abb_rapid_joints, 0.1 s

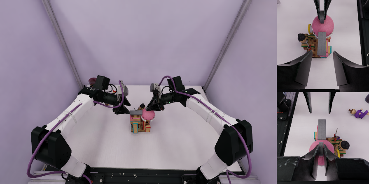R joints 23 93 83 -36 -59 -42, 311 -29 255, -2 94 -35, 100 2 -1, 11. L joints -17 88 83 -47 58 49, 304 80 259, 4 -92 -40, -100 -4 -1, 50. Camera -126 16 825, 70 2 -71, 2 -100 -1
T_ROB_R: MoveAbsJ [22.8,93.1,82.9,-35.7,-58.9,-42.0], vmax, fine, tool0;
T_ROB_R: g_MoveTo 10.9;
T_ROB_L: MoveAbsJ [-17.1,87.6,82.7,-47.5,58.4,49.5], vmax, fine, tool0;
T_ROB_L: g_MoveTo 49.9;

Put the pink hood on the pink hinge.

T_ROB_R: MoveAbsJ [22.6,91.5,80.7,-32.5,-59.9,-41.9], vmax, fine, tool0;
T_ROB_R: g_MoveTo 0.0;
T_ROB_L: MoveAbsJ [-17.1,88.2,83.2,-47.7,59.8,49.9], vmax, fine, tool0;
T_ROB_L: g_MoveTo 50.7;
